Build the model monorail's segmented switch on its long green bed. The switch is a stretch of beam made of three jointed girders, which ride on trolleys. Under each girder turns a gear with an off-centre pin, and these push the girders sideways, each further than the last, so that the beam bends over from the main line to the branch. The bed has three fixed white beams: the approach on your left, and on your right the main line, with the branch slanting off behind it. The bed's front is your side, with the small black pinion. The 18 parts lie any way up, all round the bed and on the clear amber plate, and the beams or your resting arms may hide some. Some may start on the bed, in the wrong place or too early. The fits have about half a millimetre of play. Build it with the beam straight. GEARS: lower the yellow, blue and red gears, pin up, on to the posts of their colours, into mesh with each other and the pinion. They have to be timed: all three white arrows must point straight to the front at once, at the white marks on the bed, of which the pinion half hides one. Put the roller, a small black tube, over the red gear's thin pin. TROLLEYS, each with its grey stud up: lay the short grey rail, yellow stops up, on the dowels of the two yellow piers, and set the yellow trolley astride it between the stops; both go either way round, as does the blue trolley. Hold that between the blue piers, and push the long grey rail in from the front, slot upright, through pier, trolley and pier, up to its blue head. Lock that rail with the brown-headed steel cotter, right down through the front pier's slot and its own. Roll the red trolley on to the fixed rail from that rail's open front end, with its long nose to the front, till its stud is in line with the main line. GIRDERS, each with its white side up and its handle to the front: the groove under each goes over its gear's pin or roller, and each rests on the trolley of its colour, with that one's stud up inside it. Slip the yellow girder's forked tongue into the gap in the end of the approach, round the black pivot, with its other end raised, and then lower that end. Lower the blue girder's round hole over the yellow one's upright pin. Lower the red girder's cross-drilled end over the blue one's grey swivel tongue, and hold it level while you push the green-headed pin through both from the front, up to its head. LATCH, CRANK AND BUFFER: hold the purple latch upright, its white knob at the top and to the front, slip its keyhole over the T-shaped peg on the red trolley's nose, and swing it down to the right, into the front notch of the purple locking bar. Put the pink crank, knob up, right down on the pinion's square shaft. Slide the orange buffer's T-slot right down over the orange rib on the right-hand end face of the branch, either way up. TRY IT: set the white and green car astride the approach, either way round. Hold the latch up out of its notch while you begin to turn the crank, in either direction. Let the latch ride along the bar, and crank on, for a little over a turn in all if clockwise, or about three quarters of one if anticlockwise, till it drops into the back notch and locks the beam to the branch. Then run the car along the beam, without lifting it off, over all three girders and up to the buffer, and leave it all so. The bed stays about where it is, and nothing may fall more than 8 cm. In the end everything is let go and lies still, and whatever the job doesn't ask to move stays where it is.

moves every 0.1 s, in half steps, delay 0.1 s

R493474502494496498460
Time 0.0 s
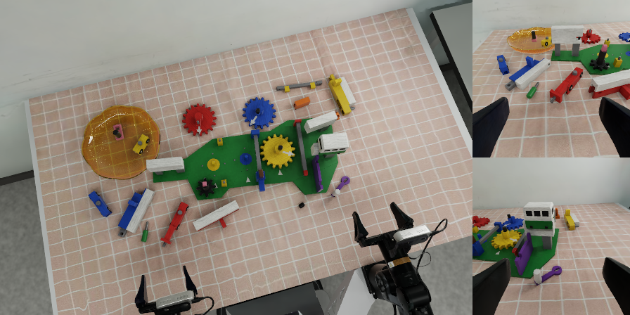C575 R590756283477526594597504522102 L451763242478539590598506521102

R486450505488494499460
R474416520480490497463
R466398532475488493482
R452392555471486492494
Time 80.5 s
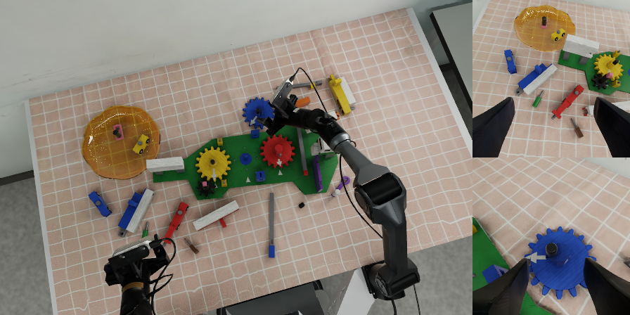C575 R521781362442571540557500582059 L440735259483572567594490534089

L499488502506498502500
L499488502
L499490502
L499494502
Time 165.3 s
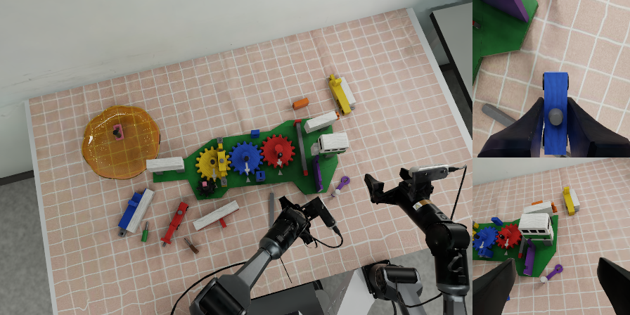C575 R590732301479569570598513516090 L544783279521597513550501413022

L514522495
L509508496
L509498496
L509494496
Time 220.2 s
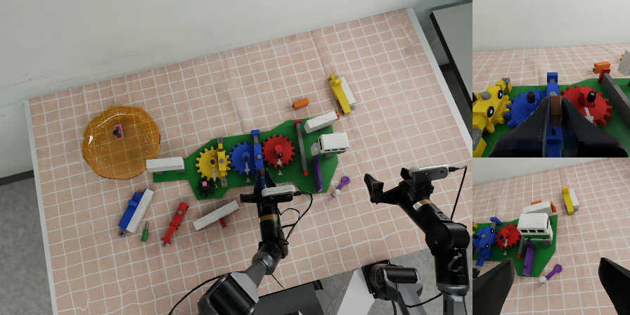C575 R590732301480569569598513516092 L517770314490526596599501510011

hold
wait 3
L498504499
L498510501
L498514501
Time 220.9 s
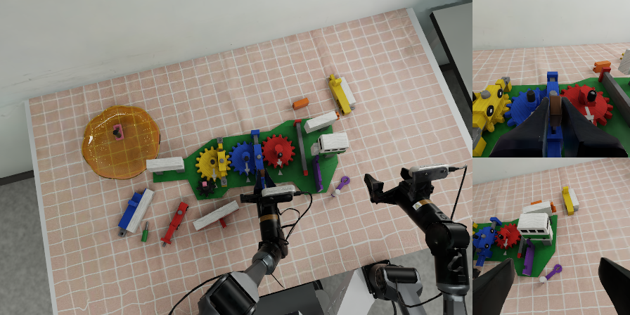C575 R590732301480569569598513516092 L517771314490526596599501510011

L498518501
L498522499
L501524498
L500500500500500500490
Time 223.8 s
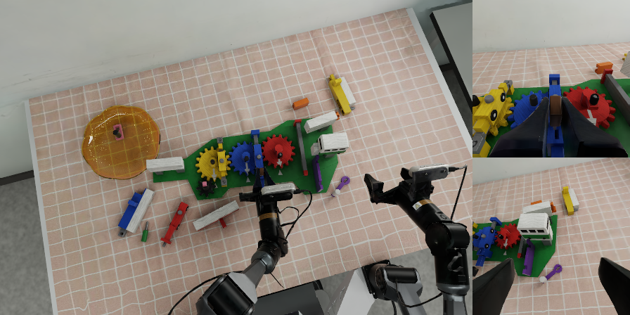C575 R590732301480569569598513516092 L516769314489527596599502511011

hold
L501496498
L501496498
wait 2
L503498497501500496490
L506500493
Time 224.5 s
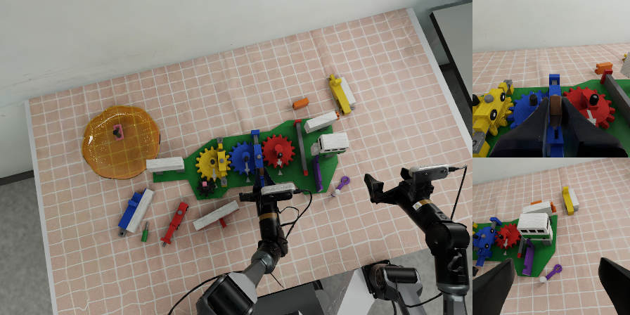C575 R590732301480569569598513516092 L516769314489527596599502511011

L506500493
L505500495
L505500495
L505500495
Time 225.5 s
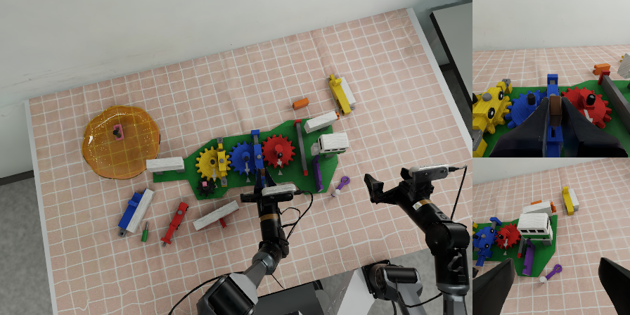C575 R590732301480569569598513516092 L517769314490527596599500511011

hold
L496502501
L491500504502498501490
L491502504
L493504504
L495508505
L495510503
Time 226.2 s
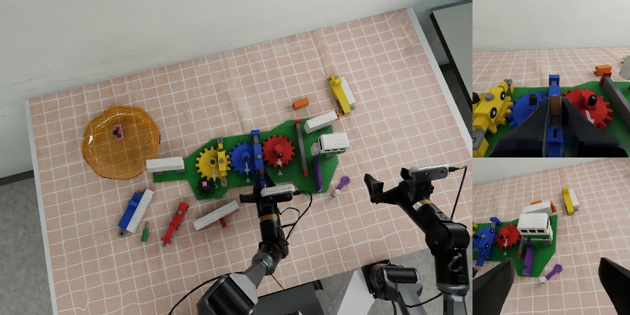C575 R590732301480569569598513516092 L517768313489526596599499512011

L497512503
L497510505
L497508505
L497506503
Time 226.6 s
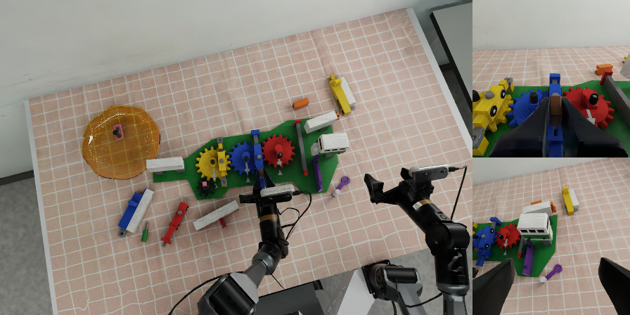C575 R590732301480569569598513516092 L516769313489526596599499512011

L497506503
L497506505
L497506505
L497504503
hold
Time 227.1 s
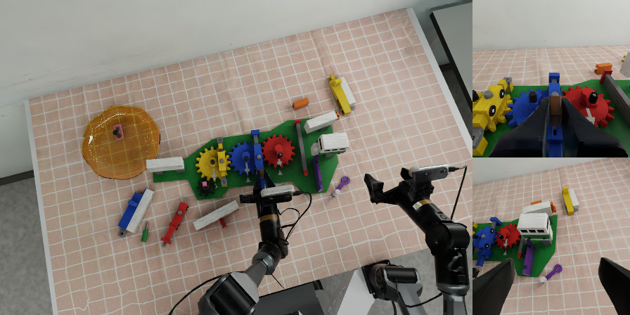C575 R590732301480569569598512516092 L517770314489526596599500511011

hold
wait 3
L502506501
L504512501
L504510501
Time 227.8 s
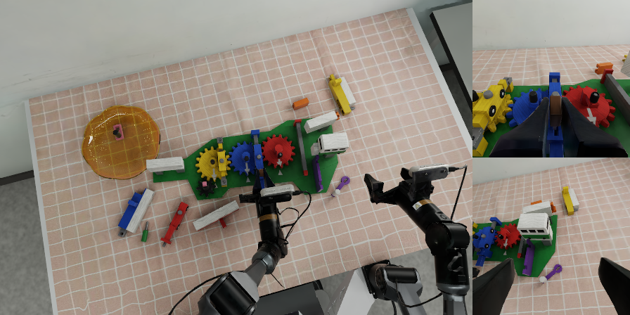C575 R590732301480569569598512516092 L516770314489526596599500511011

L504512501
L502518501
L502520501
L502524499
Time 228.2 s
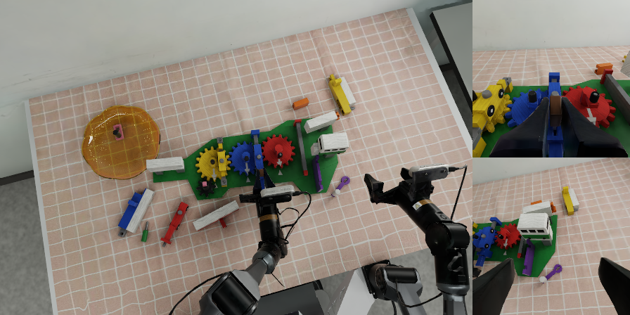C575 R590732301480569569598512516092 L517771314489524596599500512011

L502530499
L502534501494502500490
L500500500500500500490
hold
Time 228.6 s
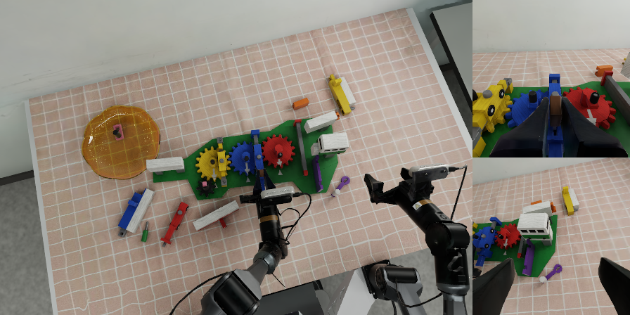C575 R590732301480569569598512516092 L517771314488522597599500512011

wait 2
L500498506473502501490
L501494511448506500490
L502490509454506500490
L501484502474504497490
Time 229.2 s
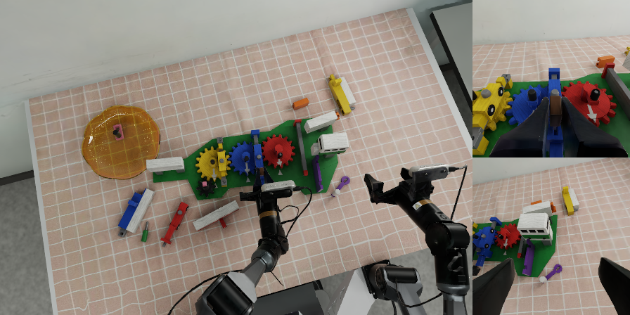C575 R590732301480569569598512516092 L516771315489536593599502511011

L504486499490502497490
L508486500
L508490502
L508492502
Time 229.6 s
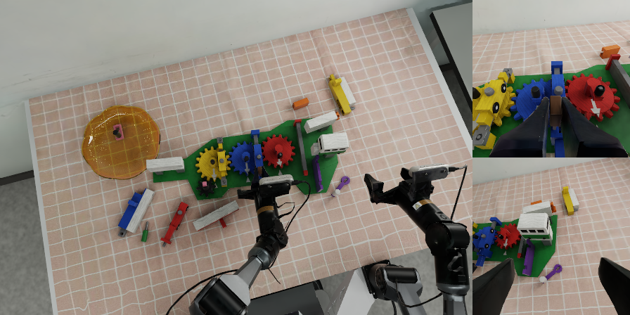C575 R590732301480569569598512516092 L515771315489544589599504510011

L510492501
L510492501
L510492501
L510492503
L508492502
L510492501
L508492500
L506492502
L504492501
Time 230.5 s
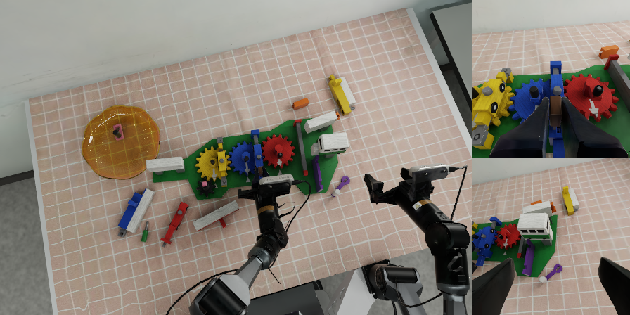C575 R590732301480569569598512516092 L516771315490544589599503510011

L504494501
L502494501
L502496501
hold
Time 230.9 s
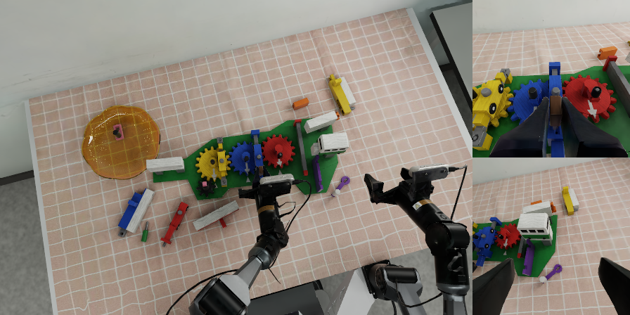C575 R590732301480569569598512516092 L516770315490544589599502510011

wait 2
L505502497502500501490
L508502494504500499490
L507504496
L503508497
L497510497
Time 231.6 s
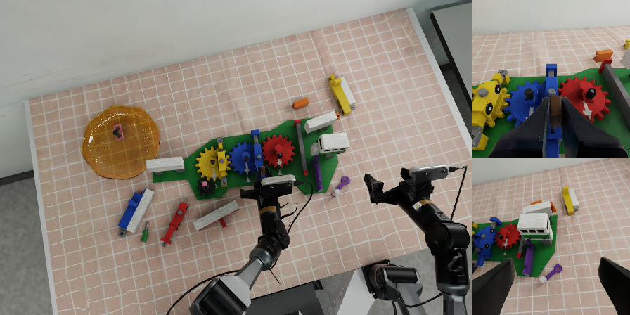C575 R590732301480569569598512516092 L518769315492542590600500509011

L497512497
L495514497
L495512497
L495514497
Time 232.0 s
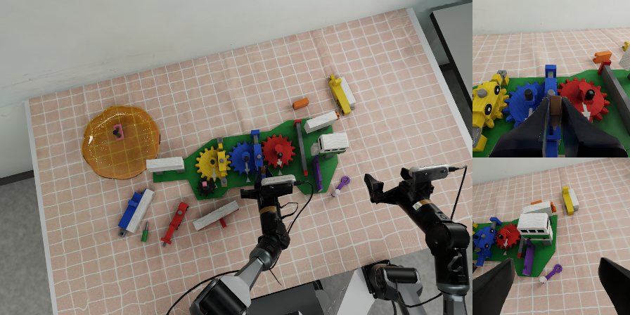C575 R590732301480569569598512516092 L518769315492542590600499509011

L497512497
L497510497
L499506498
hold
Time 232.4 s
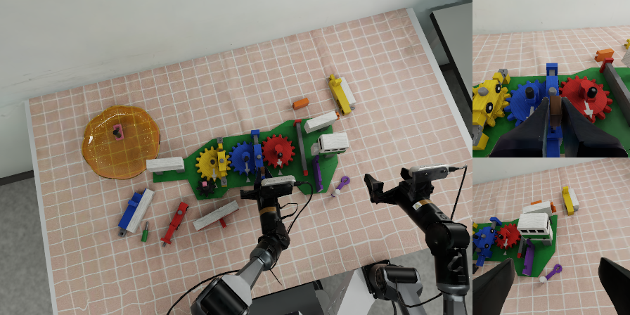C575 R590732301480569569598512516092 L517770315491542590600501510011

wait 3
L495502503
L491504504500498500490
L491504504
L491506504
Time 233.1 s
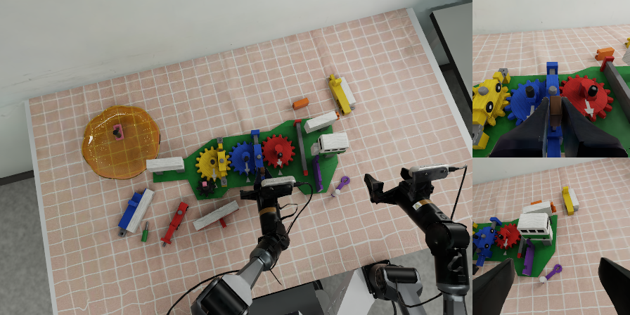C575 R590732301480569569598512516092 L517771314491542590600502510011

L491504504
L493506504
L493506504
L493508504
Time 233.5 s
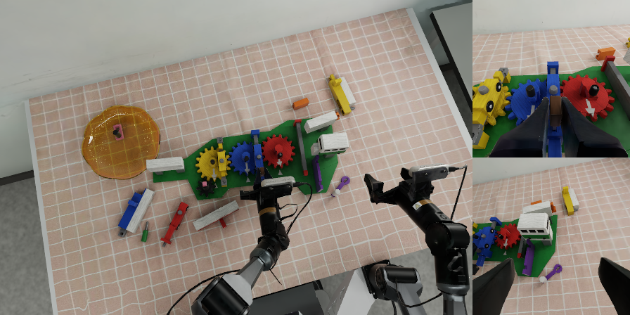C575 R590732301480569569598512516092 L517771314490542590600502510011

L493506502
L493504502
L495500505
L493500504
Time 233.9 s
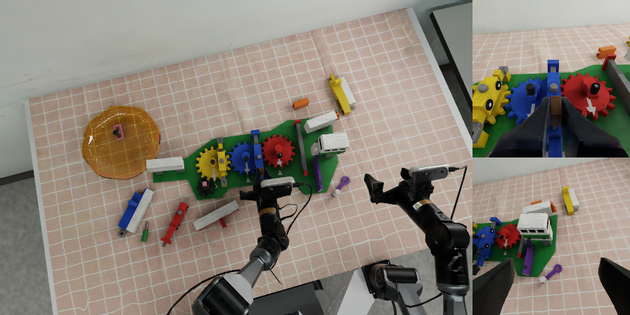C575 R590732301480569569598512516092 L517772314490542590599502510011

L495500503
L497500503
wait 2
L499506502
L499512502
L500514500
L500516500
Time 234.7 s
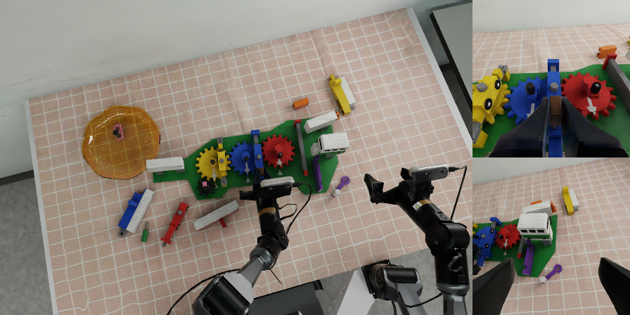C575 R590732301480569569598512516092 L517773315490542590599501510011

L500516500
L500514500
L500514500
L500514500
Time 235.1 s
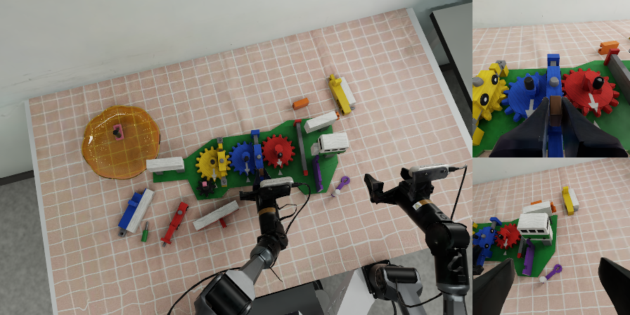C575 R590732301480569569598512516092 L517777315491543590599501510011

L500514500
L500512500
L500510500
L500506500
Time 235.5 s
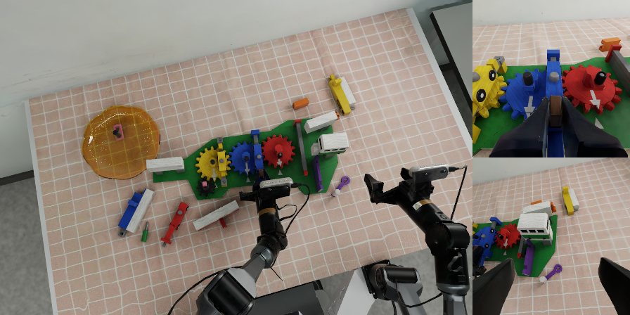C575 R590732301480569569598512516092 L517779315490543590599501510011

L500506500
L500506500
L500506500
L500506500
L500506500
L500506500
L500506500
L500506500
L500506500
L500504500
L500502500
L500502500500500500518
L500502500500500500518
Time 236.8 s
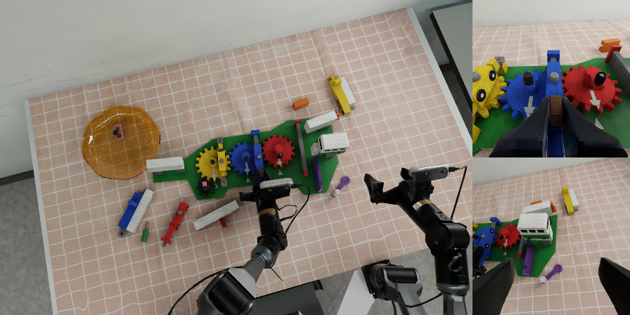C575 R590732301480569569598512516092 L517779315490542590599501510015

L500502500500500500512
hold
L505498497
L505498497
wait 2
L505486474
L508474446
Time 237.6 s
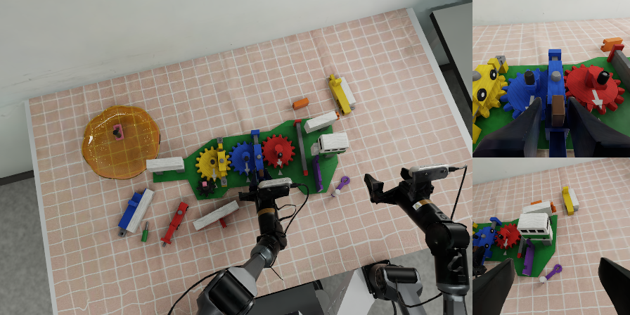C575 R590732301480569569598512516092 L516779315490542590599501511027

L503440443499500504500
L495408451497498505500
L453394506512500508524
L420398551525502507524
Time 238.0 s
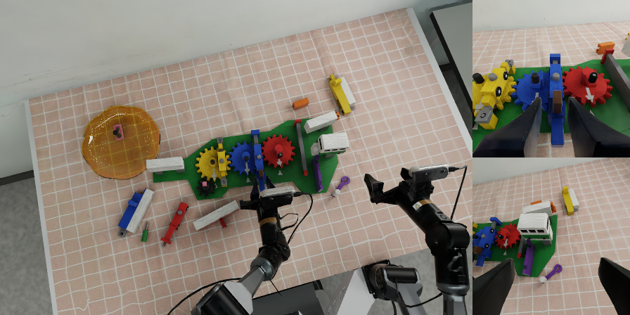C575 R590732301480569569598512516092 L516767308489541591599503510040

L393406573535508507511
L385402574538514506500
L392408556535522507500
L398416539530526510500
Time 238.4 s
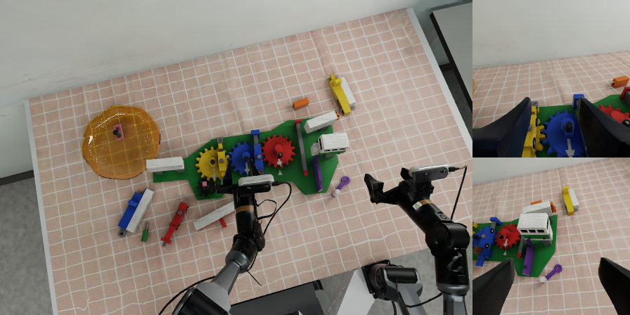C575 R590732301480569569598512516092 L496752320492521597600506507051

L407438514521530514500
L411454499514532516500
L417478478504532518500
L421496464495530517500
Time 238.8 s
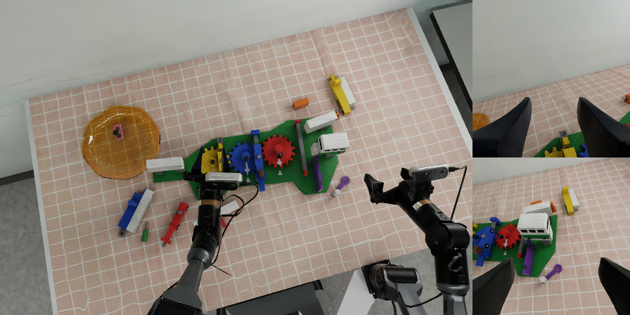C575 R590732301480569569598512516092 L480744323505511599599513494051

L426520445487528517500
L427536433478526519500
L430554415470524519500
L429566404464520517500
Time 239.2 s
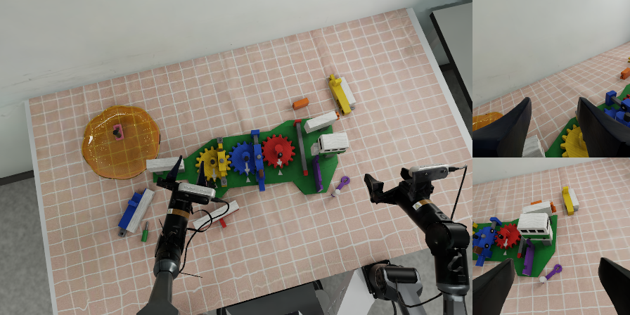C575 R590732301480569569598512516092 L465748312520521596594522475051

L433580389458516516500
L433588380452512516500
L440590376451508514500
L443588375451504512500
